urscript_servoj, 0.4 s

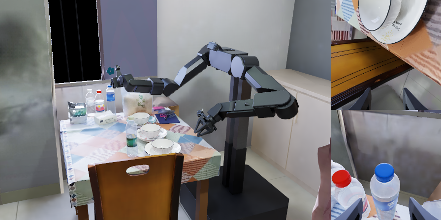R joints -57 1 11 -43 28 -75 63, 623 -365 250, 29 -87 -40, -95 -32 -1, 50. L joints 4 -73 -42 129 0 0 -51, 330 313 137, 78 2 -63, -61 -22 -76, 33. Camera 974 1634 796, -31 -89 -34, -94 33 0
servoj([-0.9957, 0.0233, 0.1889, -0.7541, 0.4951, -1.3134, 1.0940]) # right
rq_move(129) # right
servoj([0.0720, -1.2662, -0.7243, 2.2456, -0.0041, -0.0076, -0.8955]) # left
rq_move(171) # left

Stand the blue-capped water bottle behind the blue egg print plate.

servoj([-1.0091, 0.0264, 0.1832, -0.7259, 0.4444, -1.3013, 1.0444]) # right
rq_move(130) # right
servoj([0.0761, -1.2647, -0.7238, 2.2511, 0.0027, -0.0129, -0.9010]) # left
rq_move(168) # left
